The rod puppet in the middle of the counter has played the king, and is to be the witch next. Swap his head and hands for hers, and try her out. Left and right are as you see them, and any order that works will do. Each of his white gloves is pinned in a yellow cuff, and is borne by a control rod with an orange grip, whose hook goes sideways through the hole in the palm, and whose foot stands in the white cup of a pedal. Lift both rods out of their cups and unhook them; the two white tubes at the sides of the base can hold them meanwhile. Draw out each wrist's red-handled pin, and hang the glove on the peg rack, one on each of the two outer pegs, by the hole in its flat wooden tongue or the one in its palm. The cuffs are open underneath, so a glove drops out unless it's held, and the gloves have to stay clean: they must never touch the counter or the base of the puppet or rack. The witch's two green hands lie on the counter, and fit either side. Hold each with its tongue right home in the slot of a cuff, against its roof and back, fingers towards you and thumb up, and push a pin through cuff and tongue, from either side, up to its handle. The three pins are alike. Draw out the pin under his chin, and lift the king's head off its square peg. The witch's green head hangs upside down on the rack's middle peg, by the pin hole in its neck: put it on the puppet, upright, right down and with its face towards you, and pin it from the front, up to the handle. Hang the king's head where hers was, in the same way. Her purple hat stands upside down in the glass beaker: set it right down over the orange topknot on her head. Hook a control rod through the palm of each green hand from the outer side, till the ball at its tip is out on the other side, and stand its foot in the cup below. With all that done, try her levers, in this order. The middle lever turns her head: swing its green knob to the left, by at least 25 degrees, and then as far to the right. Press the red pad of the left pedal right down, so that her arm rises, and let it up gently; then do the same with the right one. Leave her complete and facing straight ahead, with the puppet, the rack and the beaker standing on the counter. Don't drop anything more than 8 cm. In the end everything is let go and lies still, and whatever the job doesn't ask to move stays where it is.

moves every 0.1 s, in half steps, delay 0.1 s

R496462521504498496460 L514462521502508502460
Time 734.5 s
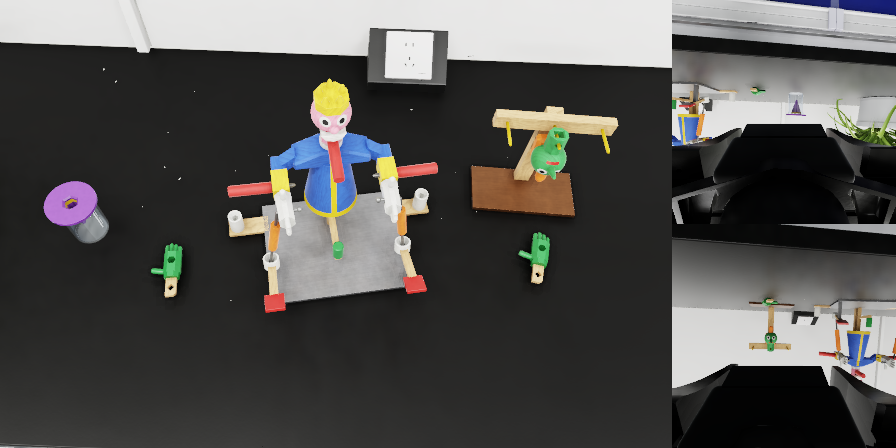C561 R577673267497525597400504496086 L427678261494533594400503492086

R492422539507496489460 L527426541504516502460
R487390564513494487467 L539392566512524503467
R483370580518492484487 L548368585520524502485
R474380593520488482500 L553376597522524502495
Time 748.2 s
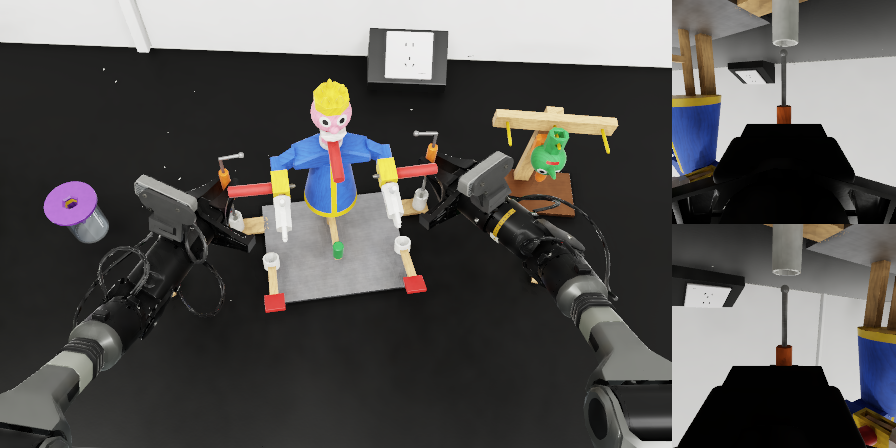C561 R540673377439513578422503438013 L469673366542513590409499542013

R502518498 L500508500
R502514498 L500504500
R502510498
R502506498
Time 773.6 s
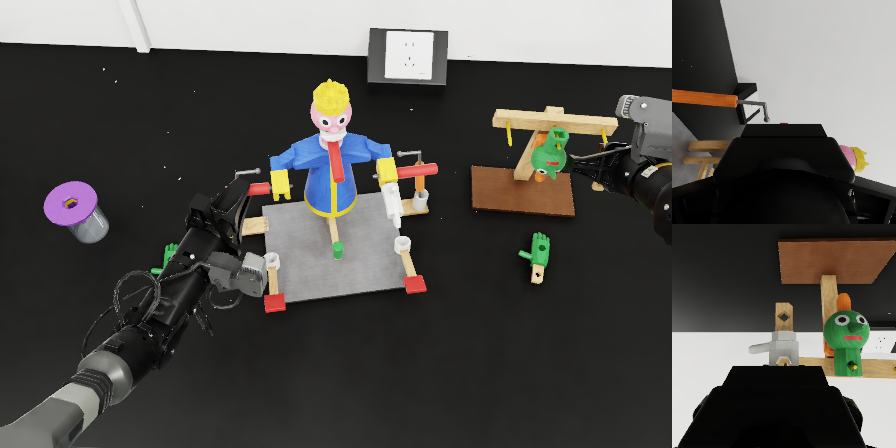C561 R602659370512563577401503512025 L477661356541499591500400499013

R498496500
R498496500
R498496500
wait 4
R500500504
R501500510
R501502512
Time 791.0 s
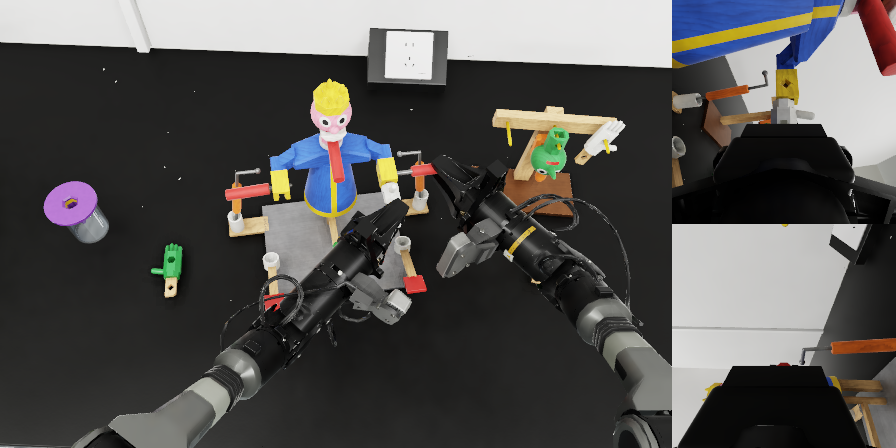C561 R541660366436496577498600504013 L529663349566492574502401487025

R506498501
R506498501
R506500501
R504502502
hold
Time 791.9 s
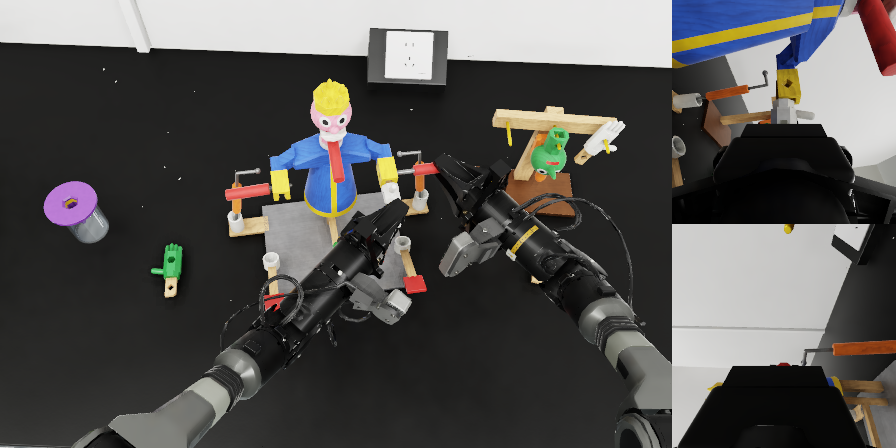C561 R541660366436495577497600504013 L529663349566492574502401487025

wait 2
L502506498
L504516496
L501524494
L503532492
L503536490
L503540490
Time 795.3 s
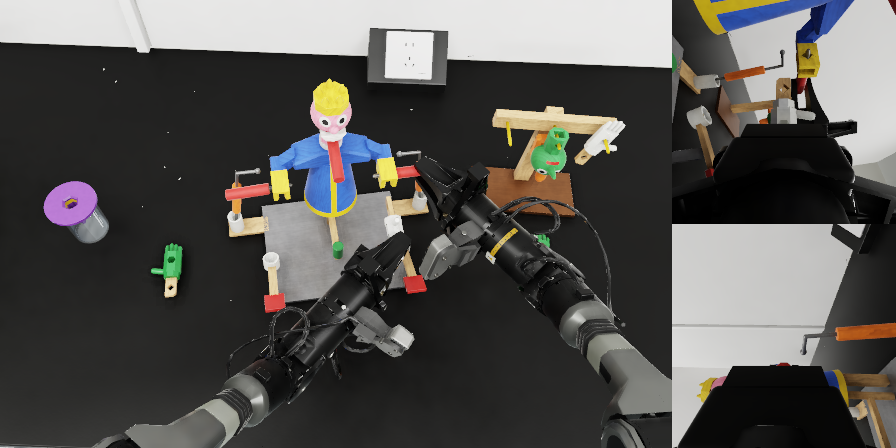C561 R535661365436495577497600503013 L530670340567491574502401487025

R506498501
R504498500
R504498500
R504500500
R504500500
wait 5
R500500500500500502518
R500500500500500502518
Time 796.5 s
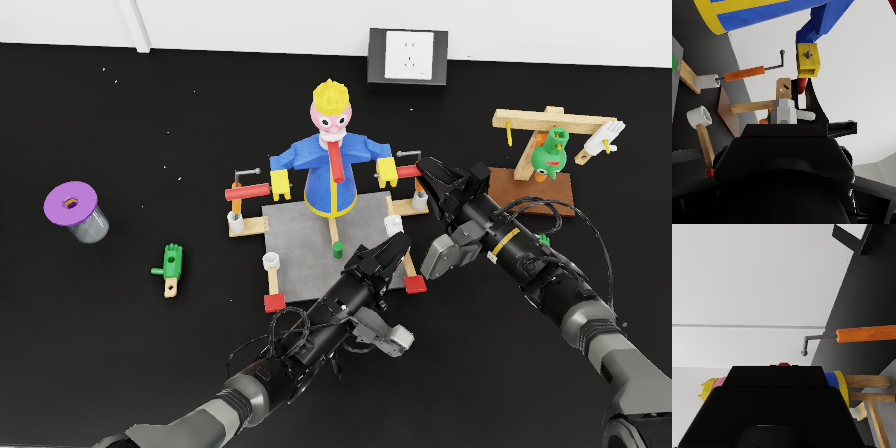C561 R535660365436495577497600504015 L530670340567491574502401487025

R500500500500500500513
hold
hold
hold
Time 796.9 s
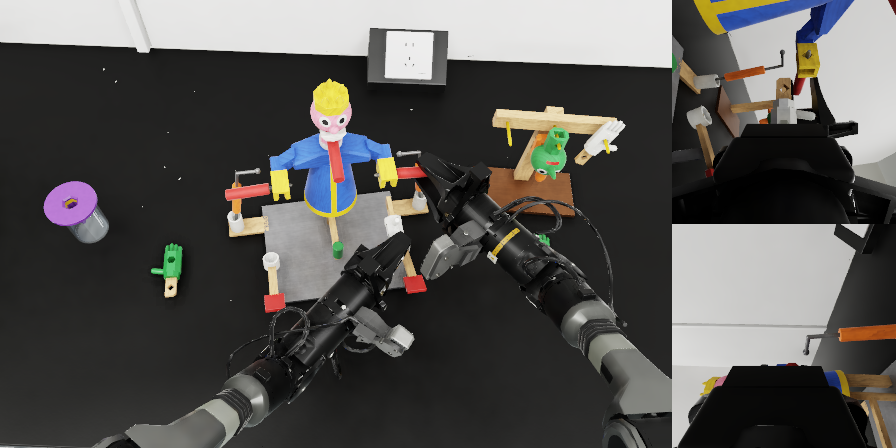C561 R535660365436494577497600505029 L530670340567491574502401487025

R515504486 L494506503485498494490
R527506473 L489512505472496485490
R536506462 L485516506459494478490
R538504458 L485518506455492477490
R546516457490510499506 L486518504455492475490
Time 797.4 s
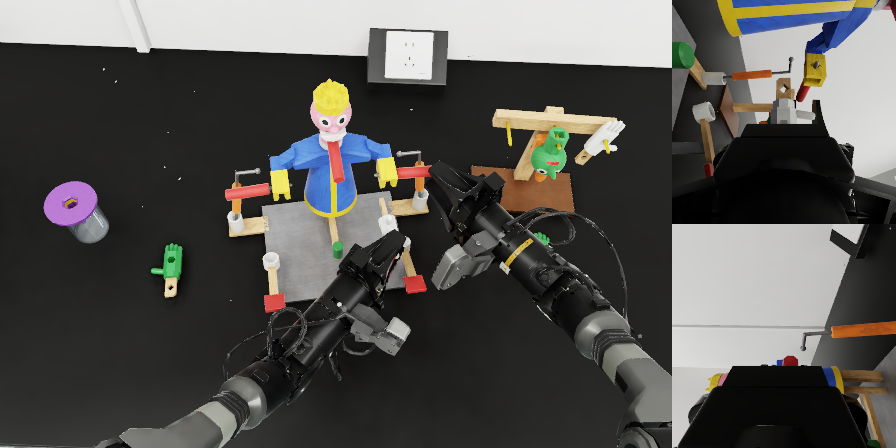C561 R540660361437495578497600504029 L528671341564496577494400499025

R552530458480520498506 L488514501457492475490
R542534463471528493500 L490510499459494472490
R531534472467532490500 L490508497459494470490
R521530474464534488500 L491504495459492470490
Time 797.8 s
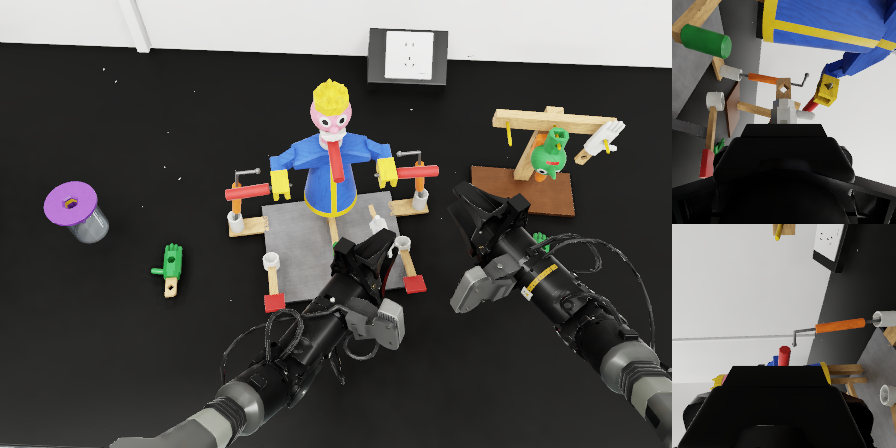C561 R548662353446504584499600495035 L526671341559503581478405520025

R511530469464532488500 L491502493460492470490
R506532459462530488500 L493500491462492468490
R505532453460528488500 L495500490462494468490
R502534443458528488500 L495500490464494468490
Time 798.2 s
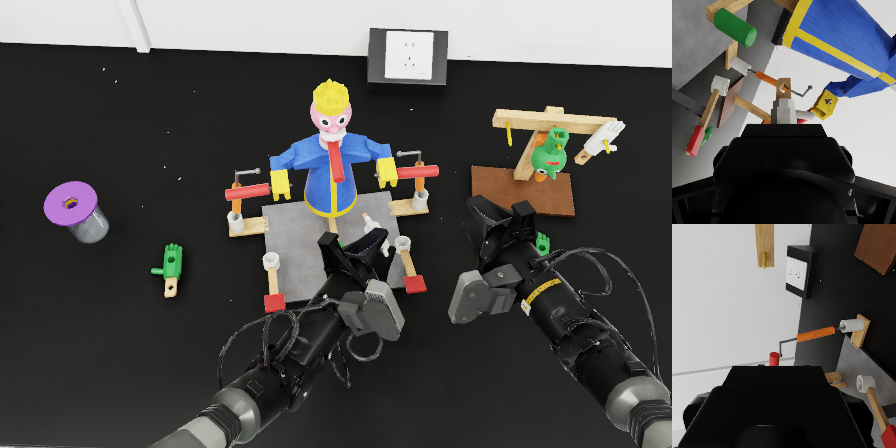C561 R552662347464522591503597478035 L524669340555509583459416536025

R499534436457526489500 L497500490464494468490
R494536424453524489500 L497500490464494468490
R493538416451522489500 L499500488466494467490
R488540411451518489500 L499502488468494469490
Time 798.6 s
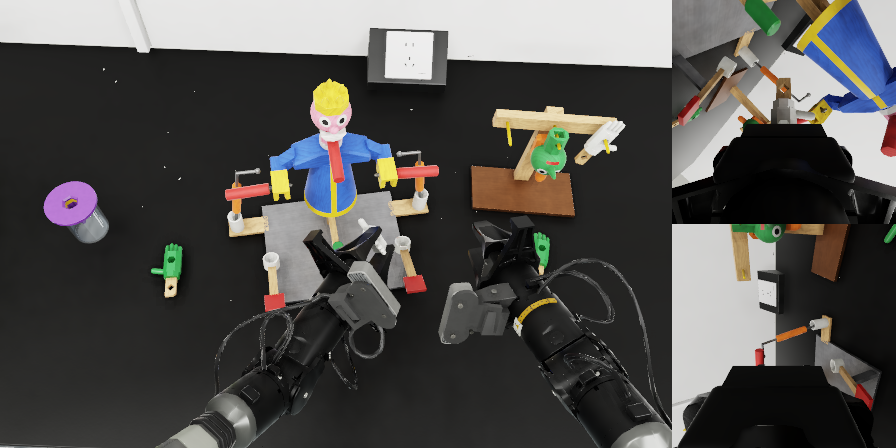C561 R552662336480542589501591458035 L522666339552513585441434546025

R486542409453514489500 L501504488469494471490
R488540429463510490500 L501508490476496479490
R487536433464506488500 L501510490478498480490
R484532429462506488500 L503510490478498480490
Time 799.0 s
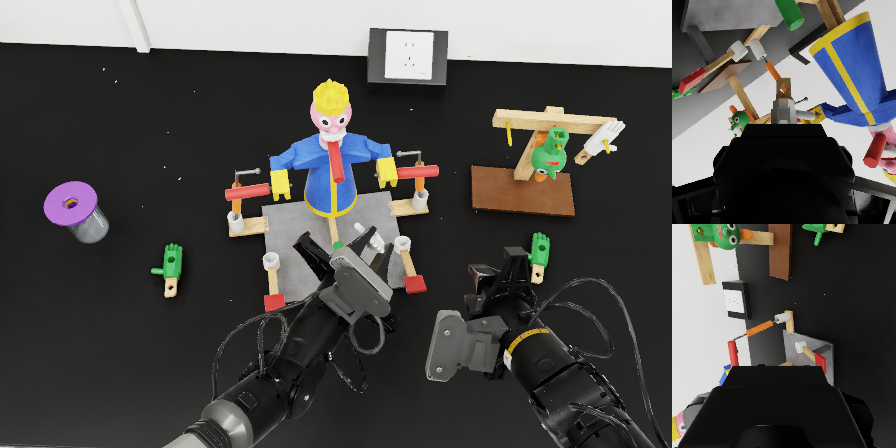C561 R550663321487559579497580440035 L521664338549516586427454550025

R484532431462504486500 L503512490478498482490
R478530428462502486500 L505512489476498483490
R476532426462500484500 L505512489476498483490
R478534428462500482500 L505514489478500482490
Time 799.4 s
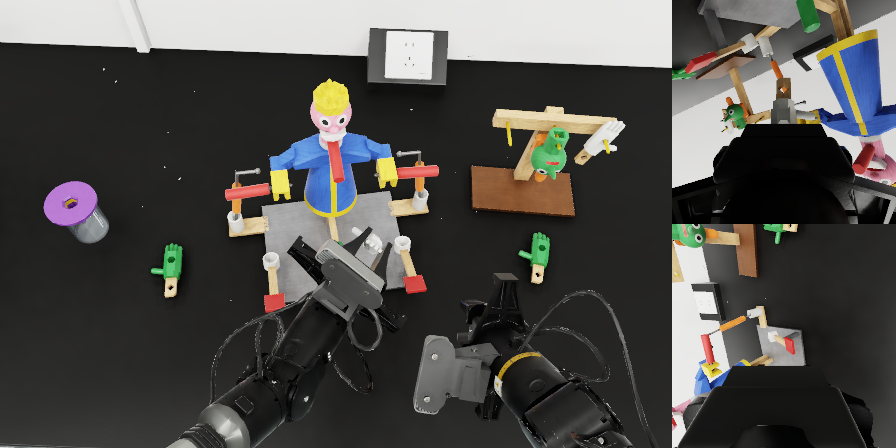C561 R546663309489572569495569427035 L520663337548518586420470551025

R475542440464500484500 L505512489478500482490
R477548456468498483500 L505514489478500484490
R483550470472498485500 L505516489480500486490
R490552479476498483500 L505518491483500490490
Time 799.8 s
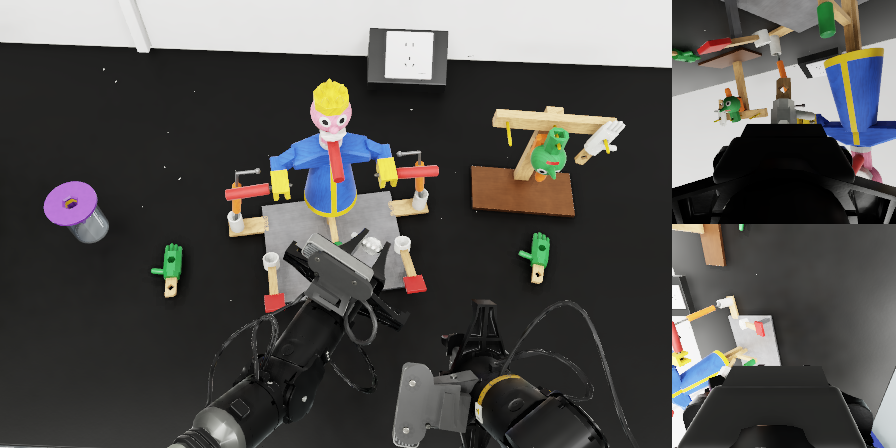C561 R539664298487581557496557418035 L519662336547521586414489550025

R495556492480500482500 L507520489483500490490
R500558500484500484500 L507522489481500490490
R503556506486500483500 L507522489481502488490
R505554506488500483500 L507522489483502492490
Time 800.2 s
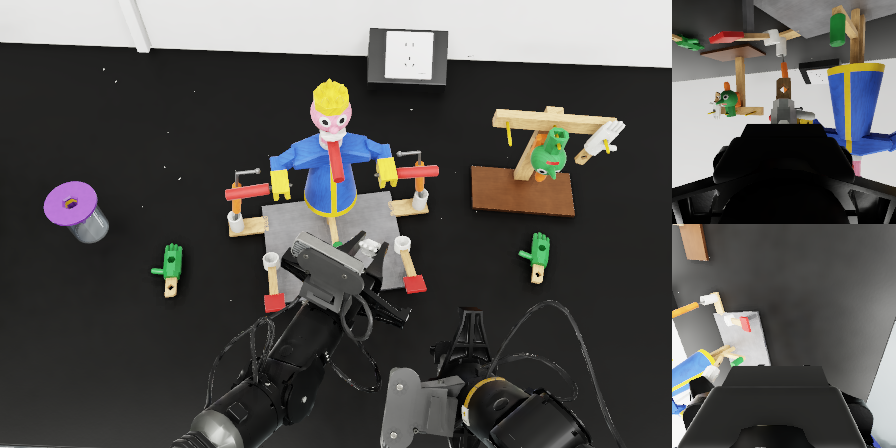C561 R537666297487584553496553415035 L519661335547523586412500548025

R507548505488500483500 L507522487478500486490
R509544505490498483500 L504524485472498481490
R510542503490498483500 L504528483467498475490
R510540503492498483500 L506530483465498474490
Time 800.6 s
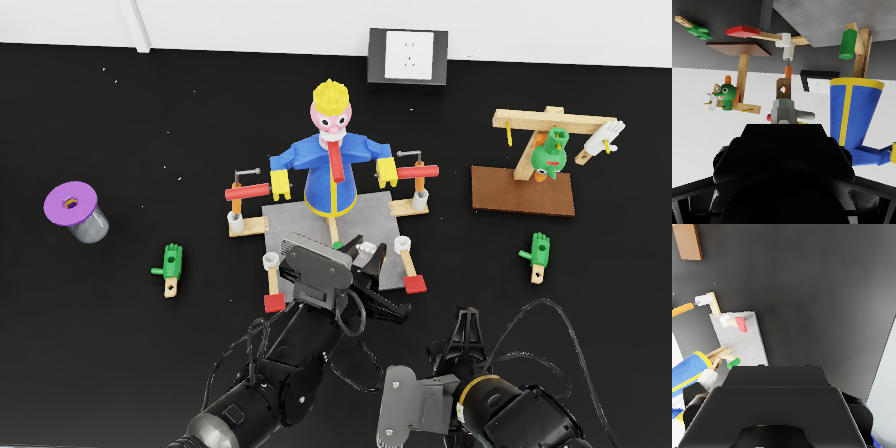C561 R536668297487585552495551414035 L518661334546526585411518543025

R510540503492498483500 L507530487474500487490
R512540503492498483500 L507528491486504498490
R512532503492498485500 L507524493493506507490
R510522501495498489500 L509524493495506509490
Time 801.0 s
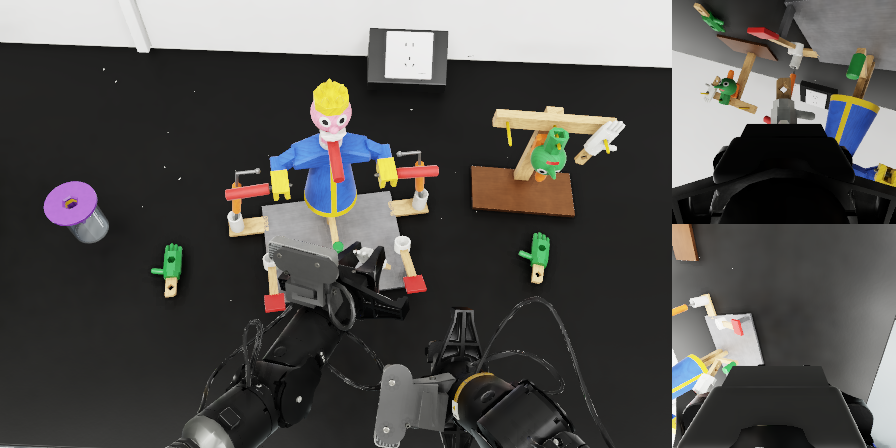C561 R536671298489586550496550413035 L518662333546529584413534536025

R508512497497498492500 L510522495497508510490
R506506497 L510522495497508510490
R504502498 L510520495499506510490
R504502496 L506516497499504506490
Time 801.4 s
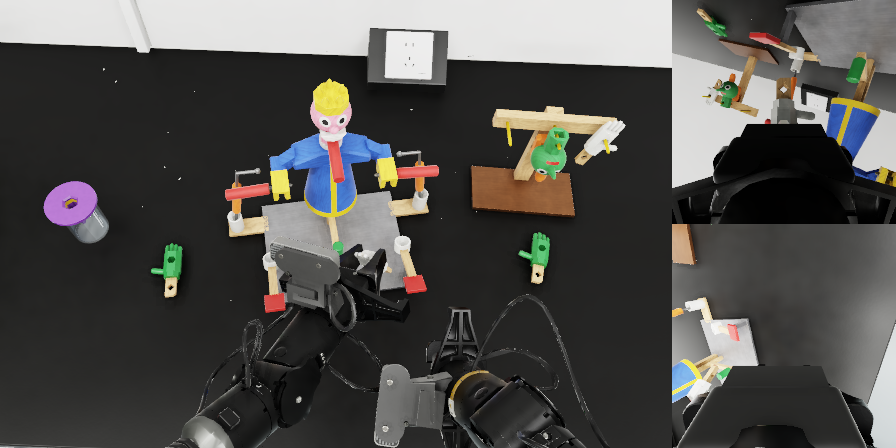C561 R537672298492587549499549413035 L519663332548531582413533538025

R502502496 L504512500
L502510500
L500506502
hold
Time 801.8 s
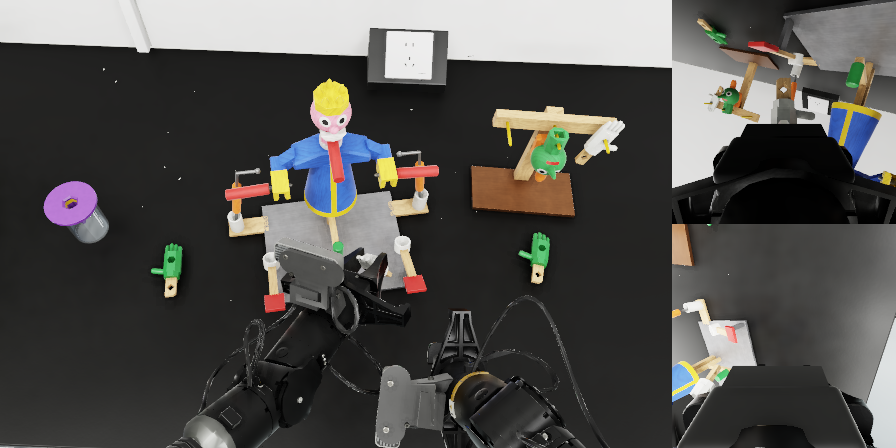C561 R537673298492587548499548412035 L519665332548533581413531539025

hold
hold
L496502496489496489490
L493506495479492478490
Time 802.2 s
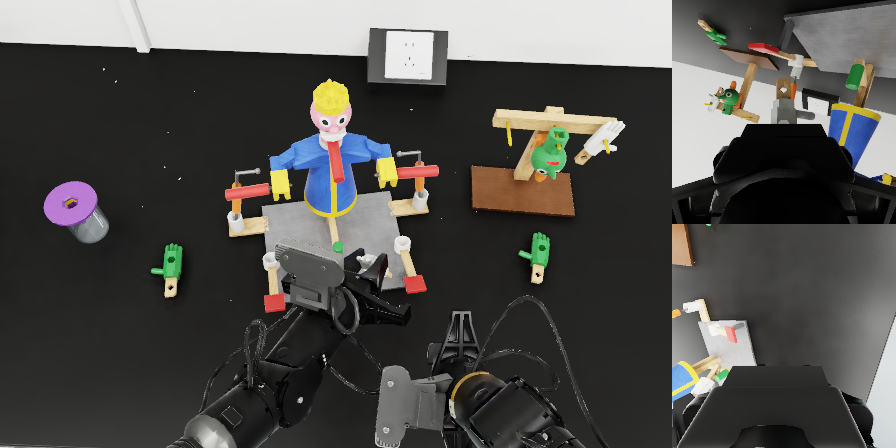C561 R537673298492587548499548412035 L519665332548533581413532538025

L493510491470488469490
L493510487466486466490
L490510485464486466490
L492510483464486466490
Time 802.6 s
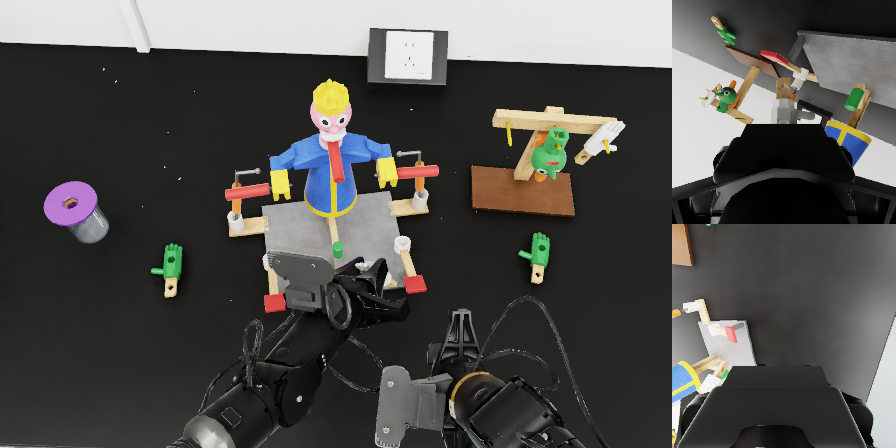C561 R537673298492587548499548412035 L519668330548538579417549527025

L494514481464488466490
L494516481462488468490
L494520479460488468490
L495520476460488470490
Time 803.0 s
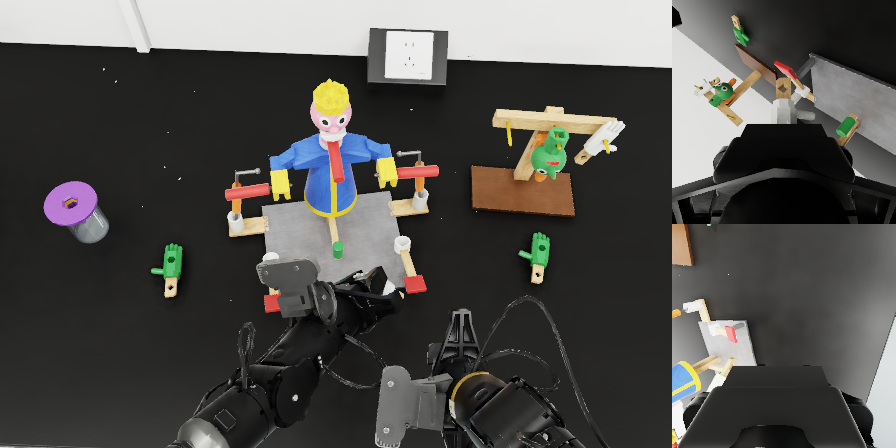C561 R537673298492587548499548412035 L519670327550544575426567509025

L495522476460486468490
L497524474460488470490
L499526472459488470490
L500526468457488471490
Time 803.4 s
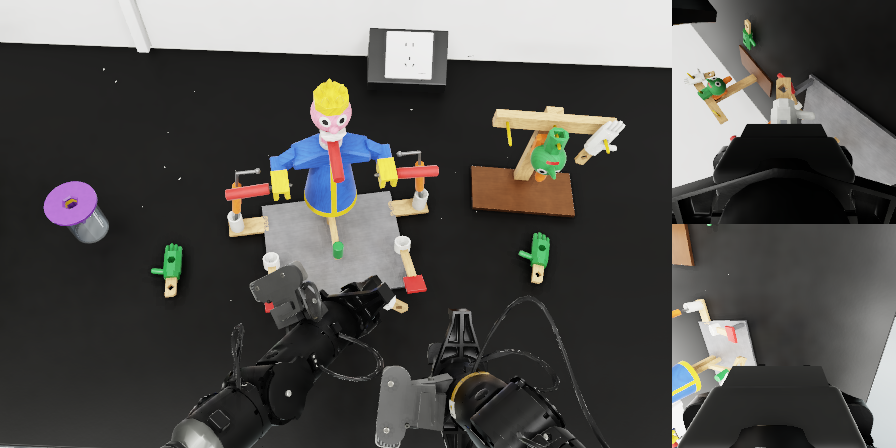C561 R537673298492587548499548413035 L518674324551551569440579487025

L502526466455488471490
L502526466455488471490
L504526461453488471490
L506528459453490471490
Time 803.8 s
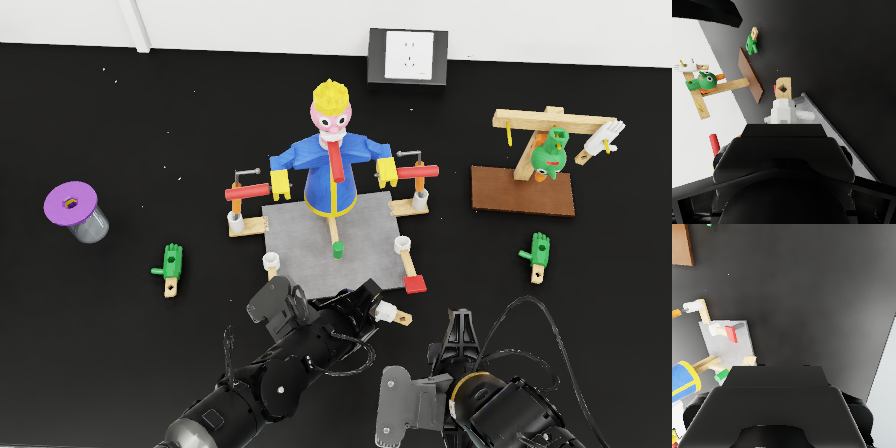C561 R537673298492587548499548413035 L518677321554556563455582465025

L507528457453490473490
L509526457453490473490
L509524455451490473490
L511522451449490473490
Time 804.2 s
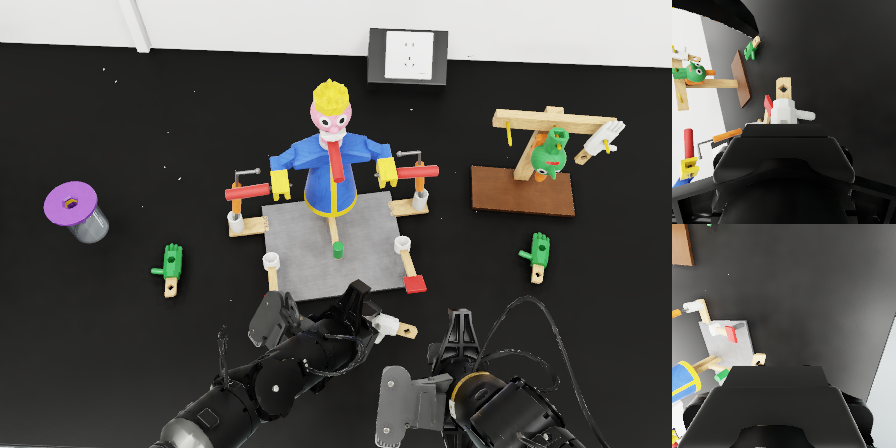C561 R537673298492587548499548413035 L519680316557561555470578445025

L512522448449490473490
L512520446447490474490
L512518448449490473490
L515514450453492475490
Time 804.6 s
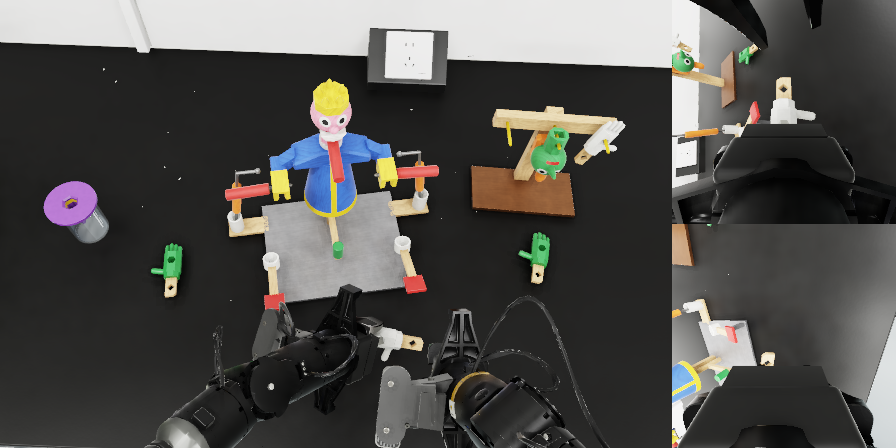C561 R537673298492587548499548413035 L520682311561565546484567427025

L515512454459494478490
L512508462468498485490
L512506462470498485490
L514506460468498485490
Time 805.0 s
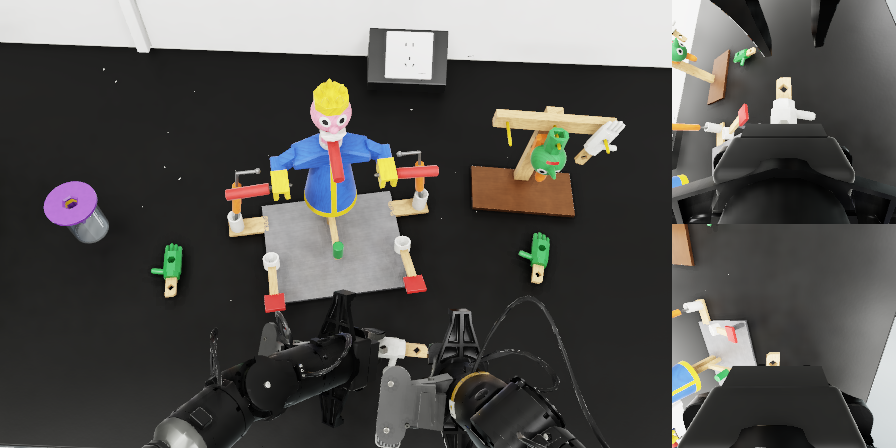C561 R537673298492587548499548413035 L521683308563565542492559420025

L514504458468498485490
L514504460468498485490
L514504460470500485490
L512506464477502488490
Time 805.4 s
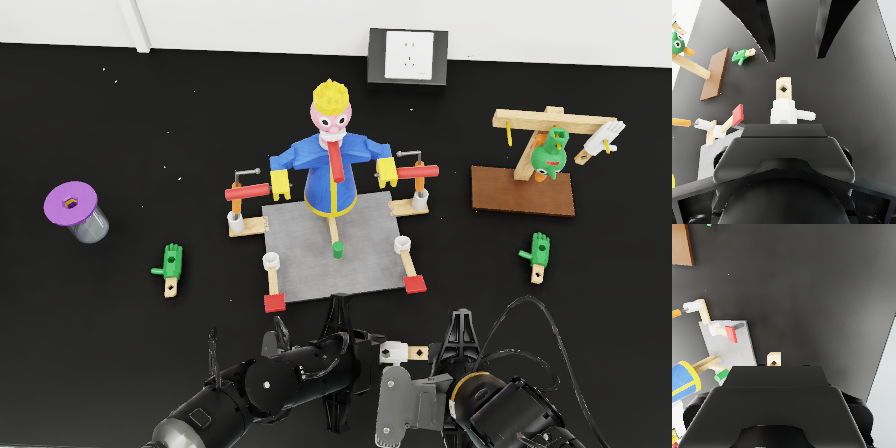C561 R537673298492587548499548413035 L522683307565566539498552415025

L511504469481504490490
L509506471483504492490
L509506471483506494490
L509506471483506494490
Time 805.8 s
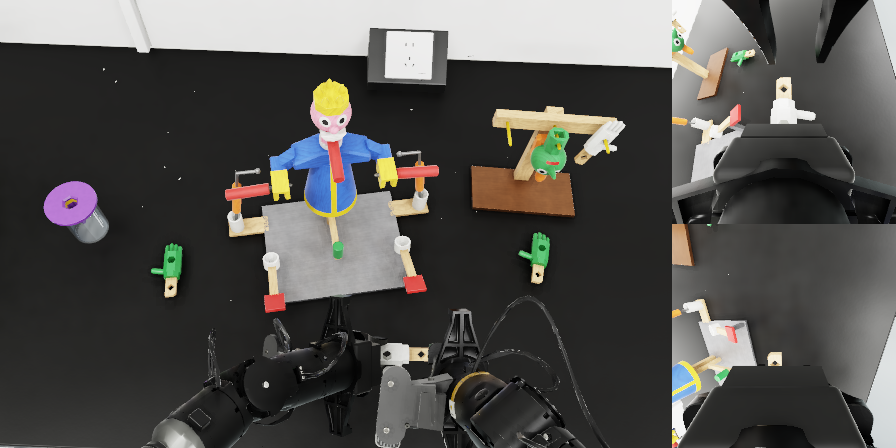C561 R537673298492587548499548413035 L522683306565566538500550413025

L509504471483506494490
L507504475487504493490
L506502483489502495490
L505502489494502497490
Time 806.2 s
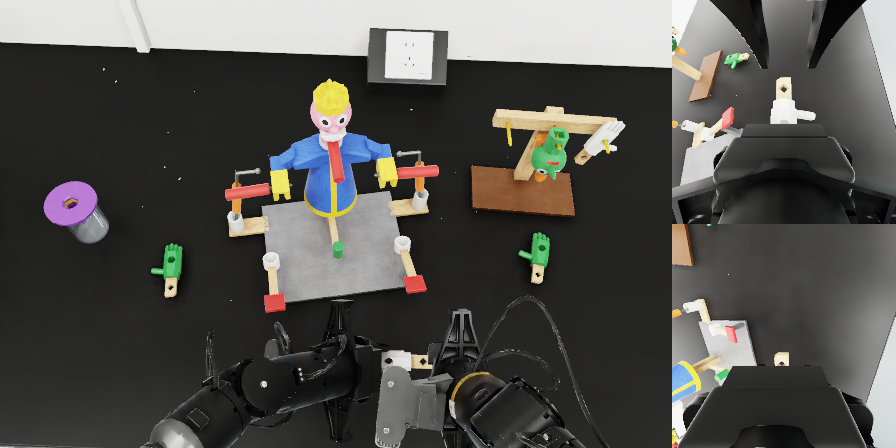C561 R537673298492587548499548413035 L523683303567566533500545411025

L502502496
hold
hold
hold
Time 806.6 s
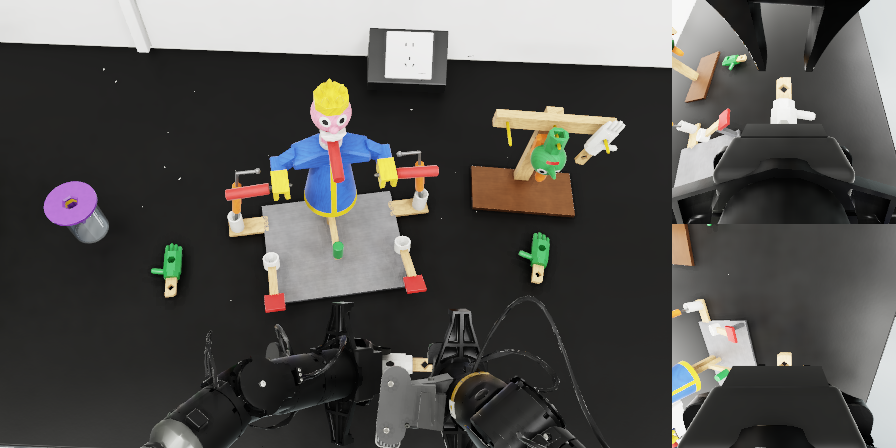C561 R537673298492587548499548413035 L523683303568566532500544410025

hold
R497512508
R494522517498500498500
R494520517
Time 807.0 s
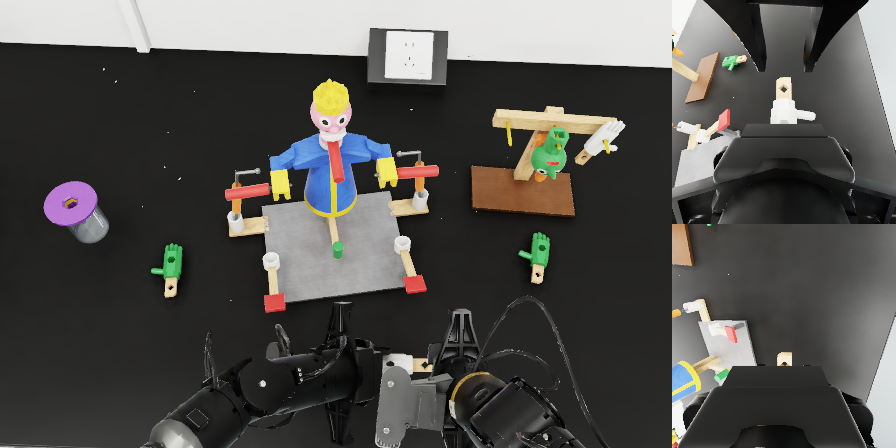C561 R537673298493587548499548412035 L523683302568566532500544410025

R492524517
R492522521
R492522521
R496518517
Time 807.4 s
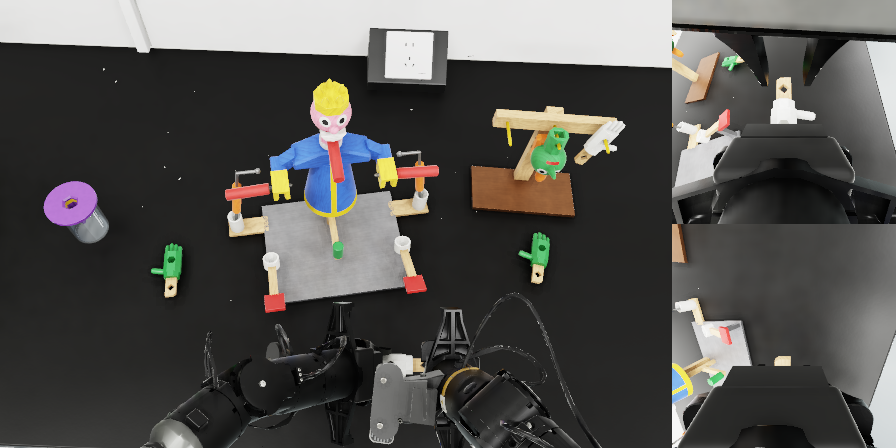C561 R536677299493588547500547412035 L523683302568566532500544410025

R500516514
R502518514
R502520516
R502520516
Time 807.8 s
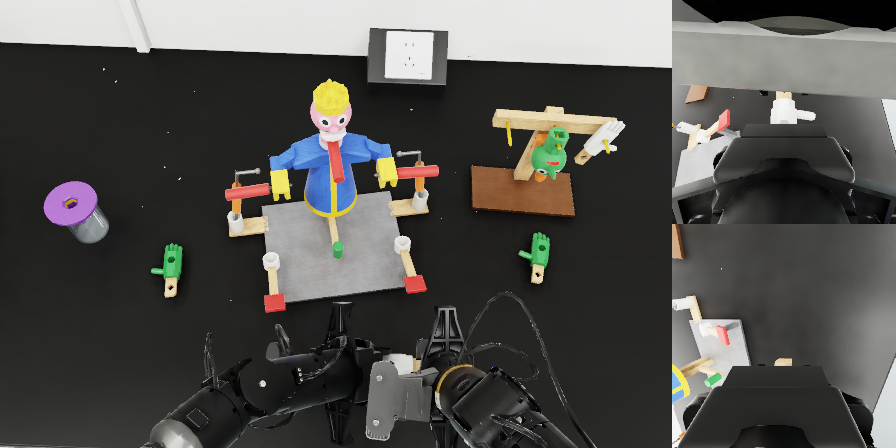C561 R535679301493588547501547412035 L523683302568566532500544410025

R502518516
R503512512
R503508510
R503506508
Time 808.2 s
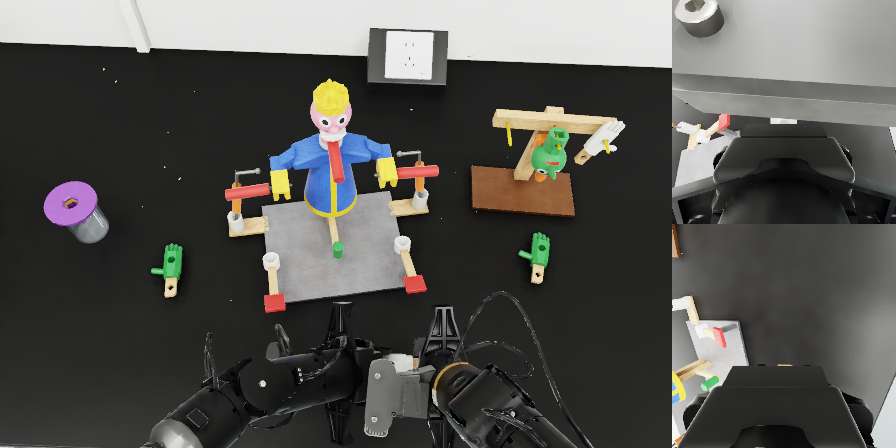C561 R535681302493588547501547412035 L523683302568566532500544410025

R503504508
R503504508
R503504506
R503502506
R502502504
hold
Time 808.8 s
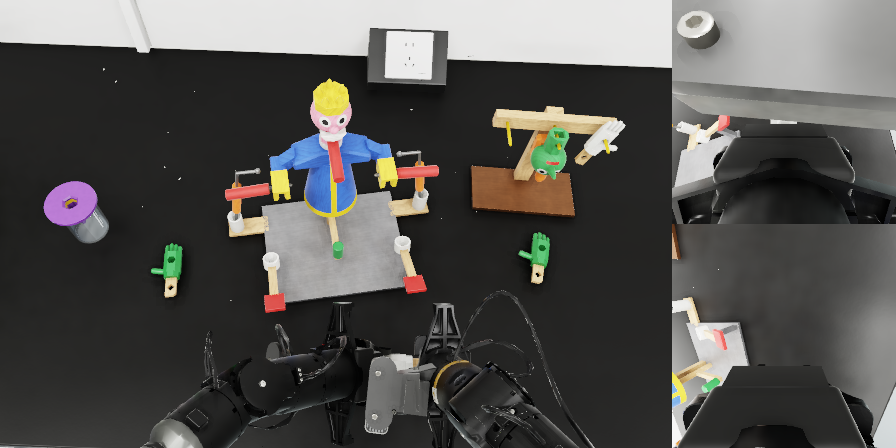C561 R536682302493588547500548412035 L523683302568566532500544410025

hold
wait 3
R502500498
R502500498500500498465
R502500498500500498465
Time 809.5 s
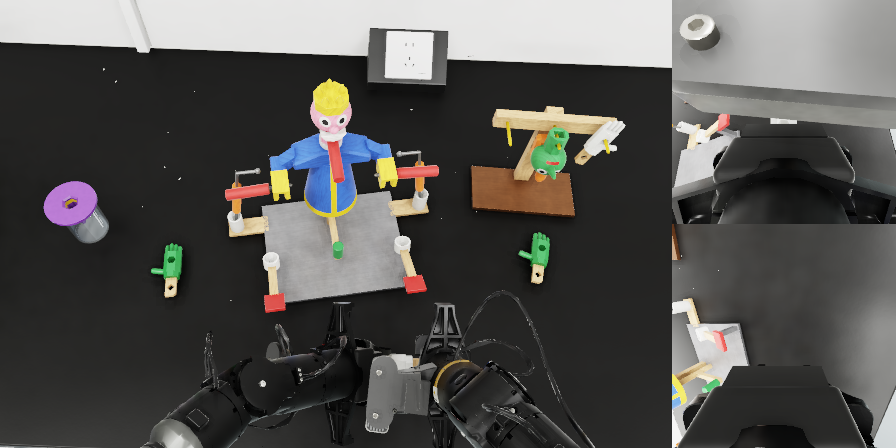C561 R536682303493588547500548412027 L523683302568566532500544410025

R500498500500500500480
R500498500500500500485
R500498500500500500485
R500498500500500500485
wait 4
L502500500500500500520
L502500500500500500520
